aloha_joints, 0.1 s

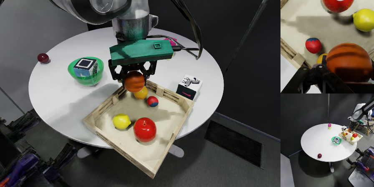R joints -28 22 6 -122 -7 146 -60, 535 -221 136, 1 -5 -100, -71 71 -4, 67. Camera 246 -426 462, 59 37 -72, 55 -83 2
[-0.494, 0.389, 0.109, -2.136, -0.129, 2.550, -1.050, 0.76]

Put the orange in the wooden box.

[-0.599, 0.606, 0.106, -1.875, -0.091, 2.482, -1.219, 0.31]
